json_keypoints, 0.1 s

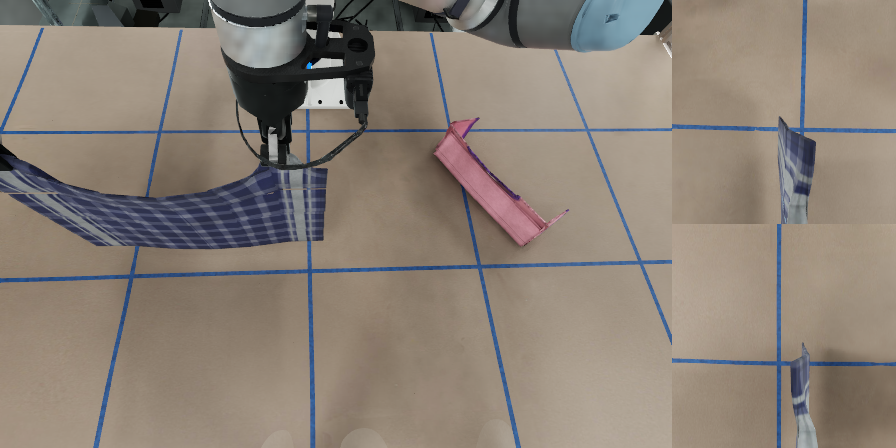R 568 -389 409, 0 0 -100, -100 2 0, 12. L 569 -42 406, 0 0 -100, 100 -1 0, 12. Camera 851 -5 809, -41 7 -91, 5 100 5
{"right": {"points": [567.6, -389.4, 528.7, 583.7, -389.8, 408.7, 552.1, -389.1, 408.6]}, "left": {"points": [568.9, -41.6, 526.4, 585.2, -41.8, 406.4, 553.3, -41.3, 406.4]}}

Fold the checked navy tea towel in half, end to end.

{"right": {"points": [590.4, -390.1, 542.2, 600.7, -390.2, 422.2, 580.7, -389.8, 422.2]}, "left": {"points": [592.3, -41.6, 540.1, 602.8, -41.9, 420.2, 582.7, -41.6, 420.1]}}
